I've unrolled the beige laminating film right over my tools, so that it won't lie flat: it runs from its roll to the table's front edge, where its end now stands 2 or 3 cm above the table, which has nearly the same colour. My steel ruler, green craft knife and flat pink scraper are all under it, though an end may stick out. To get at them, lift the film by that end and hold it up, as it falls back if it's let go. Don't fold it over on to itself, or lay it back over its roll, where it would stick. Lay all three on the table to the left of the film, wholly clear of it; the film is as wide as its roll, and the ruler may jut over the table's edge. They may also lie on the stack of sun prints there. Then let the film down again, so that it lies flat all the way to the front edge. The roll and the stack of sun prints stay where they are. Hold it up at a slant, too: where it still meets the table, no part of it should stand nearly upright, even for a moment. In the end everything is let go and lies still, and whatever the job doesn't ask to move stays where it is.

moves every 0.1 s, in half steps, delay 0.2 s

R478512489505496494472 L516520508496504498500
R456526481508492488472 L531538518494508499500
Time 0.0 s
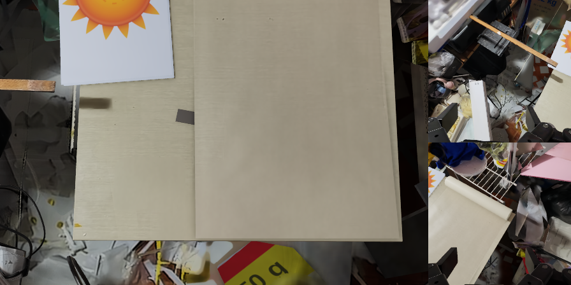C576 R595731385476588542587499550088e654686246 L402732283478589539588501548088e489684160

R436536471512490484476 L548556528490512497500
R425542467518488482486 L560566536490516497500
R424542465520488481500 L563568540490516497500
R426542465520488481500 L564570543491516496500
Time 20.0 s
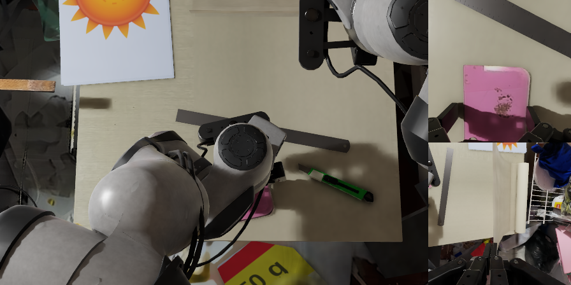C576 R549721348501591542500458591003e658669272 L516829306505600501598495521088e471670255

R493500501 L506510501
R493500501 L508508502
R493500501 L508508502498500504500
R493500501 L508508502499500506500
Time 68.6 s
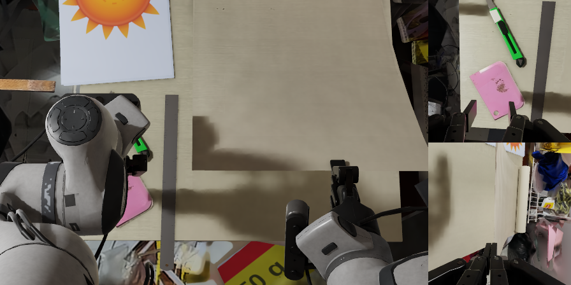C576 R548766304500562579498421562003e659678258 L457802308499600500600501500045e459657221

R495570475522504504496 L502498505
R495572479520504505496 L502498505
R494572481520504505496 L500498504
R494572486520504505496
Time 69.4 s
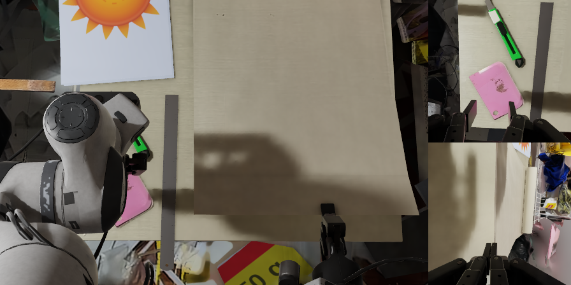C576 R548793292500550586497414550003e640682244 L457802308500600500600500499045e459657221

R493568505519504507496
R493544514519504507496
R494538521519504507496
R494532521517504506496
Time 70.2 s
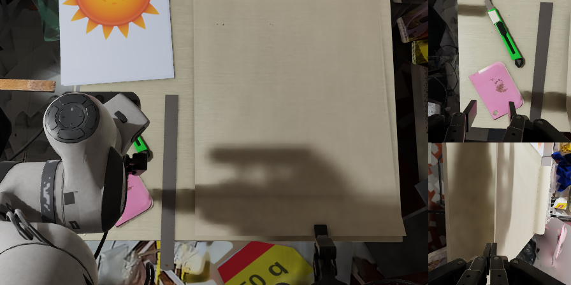C576 R548814286501547588497412547003e632695233 L457802308500600500600500499045e459657221

R494510526513502506496
R494508526513502506496
R494508526513502506496
R494508526513502506496
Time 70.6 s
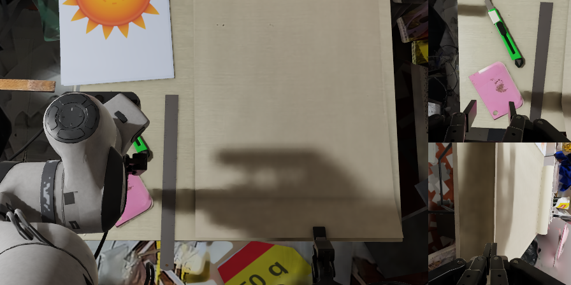C576 R548818286501547588497412547003e631699230 L457802308500600500600500499045e459657221

R494506526513502506496
R493500528513502506496
R493494528512502508496
R493492528512504508496
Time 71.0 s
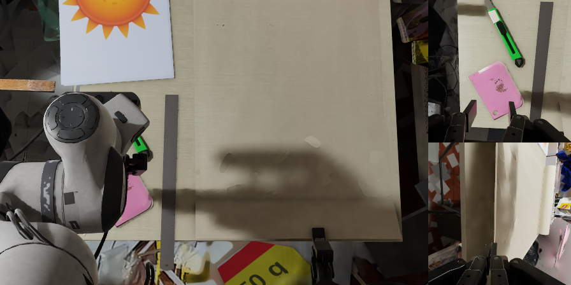C576 R548821286501547588497412547003e630701229 L457802308500600500600500499045e459657221

R492492530510504507496
R492492530510504507496
R493492528510502507496
R494490526511502505496
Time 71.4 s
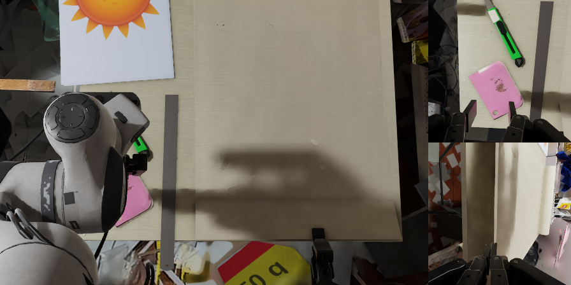C576 R548821286501546589498411546003e630702229 L457802308500600500600500499045e459657221

R493490519507500504496
R494490513
R494490504
R494490504
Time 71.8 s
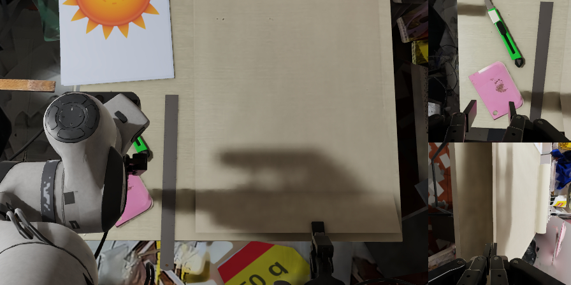C576 R548821289501543590500410543003e631705228 L457802308500600500600500499045e459657221

R494490504
R494490504502500501514
R494490504502500501514
R494490504503498499513
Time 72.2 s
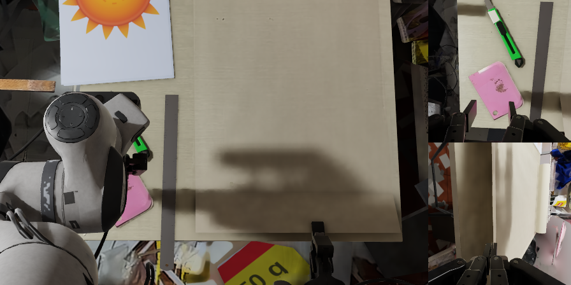C576 R548821289501543590500410543004e631705227 L457802308500600500600500499045e459657221

R498492499
R501494494
R504494493
R503494495
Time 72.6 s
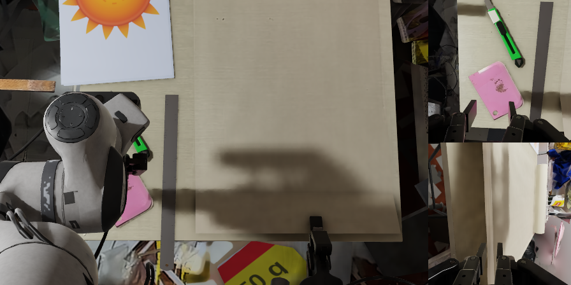C576 R547820290501542591502409542018e631706227 L457802308500600500600500499045e459657221

R506496496
R508496497
R508496497
R508496497
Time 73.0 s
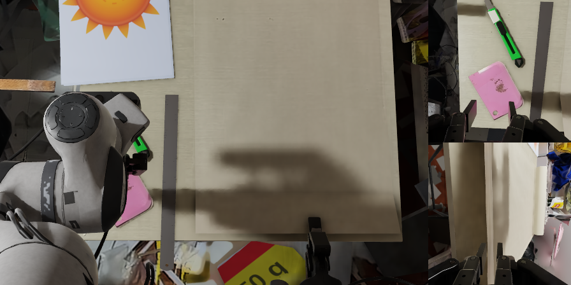C576 R546820290500542591501409542018e631706227 L457802308500600500600500499045e459657221

R507498477
R506498456
R504496433500502500527
R501494420499502502527
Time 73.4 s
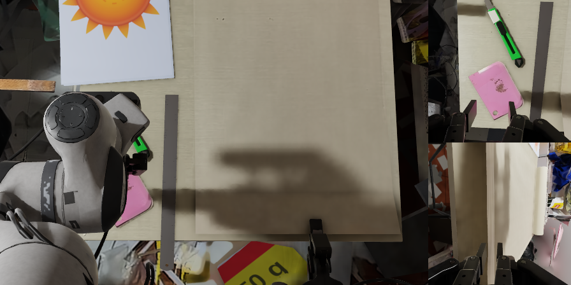C576 R547820288500542591500409542018e631705227 L457802308500600500600500499045e459657221

R500498437499502502523
R500484442499502502514
R502470447
R501460449
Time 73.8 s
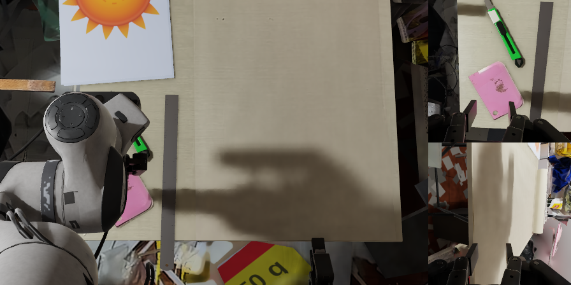C576 R547818278500542591498409542042e632704228 L457802308500600500600500499045e459657221

R501454449
R500468464
R501484480e508498502
R499496493e504506497
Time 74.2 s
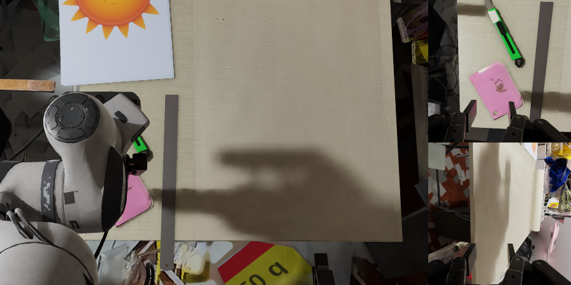C576 R547812271500542591498409542045e633702229 L457802308500600500600500499045e459657221

hold
R500504500
R500504500
R498504499
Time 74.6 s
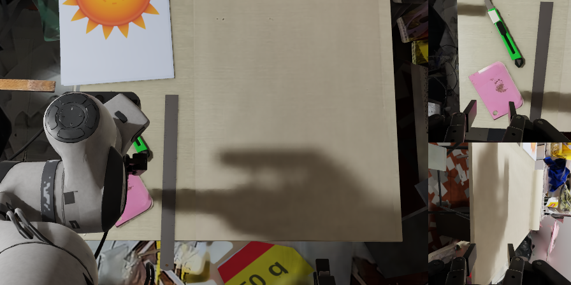C576 R547810269500543590499410543045e634701230 L457802308500600500600500499045e459657221

R498504499
R498504499
R498504499
R498504499
R500504500
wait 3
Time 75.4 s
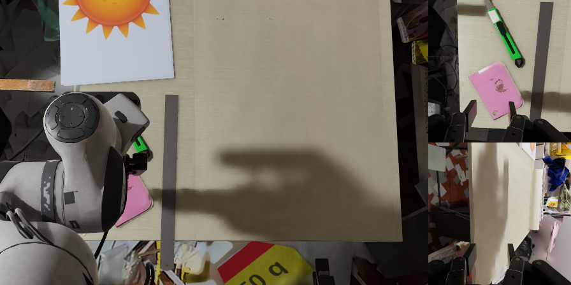C576 R547811269500542591500409542045e634702229 L457802308500600500600500499045e459657221

hold
hold
hold
hold
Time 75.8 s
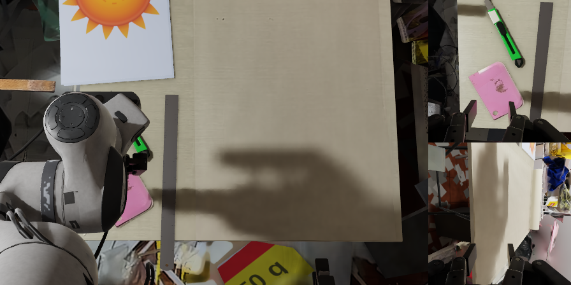C576 R547811269500542591500409542045e634702229 L457802309500600500600500499045e459657221

hold
hold
hold
hold
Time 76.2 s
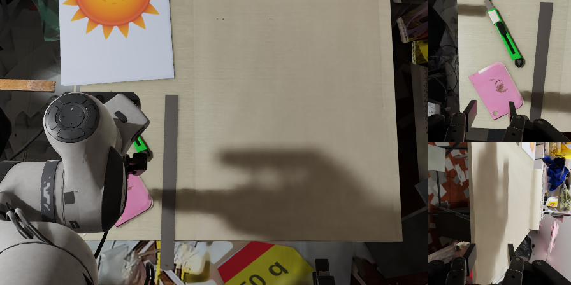C576 R547811269500542591500409542045e634702229 L457802309500600500600500499045e459657221

hold
hold
hold
hold
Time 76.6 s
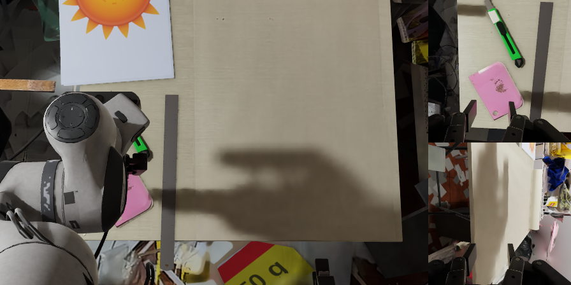C576 R547811269500542591500409542045e634702229 L457802309500600500600500499045e459657221

done
